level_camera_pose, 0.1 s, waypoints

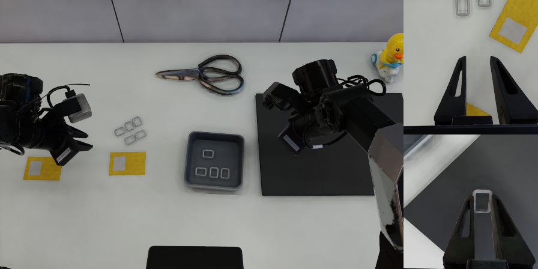R 178 788 368, -25 94 22, 67 0 75, 18. L -250 789 355, 46 85 26, 49 0 -87, 26. Camera 855, 0 91 42, 100 0 0
R545697342475594522567500575018 L437697339546585526549500413026

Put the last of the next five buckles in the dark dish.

R515702338467594505516500599000 L438697339547584525548500412026
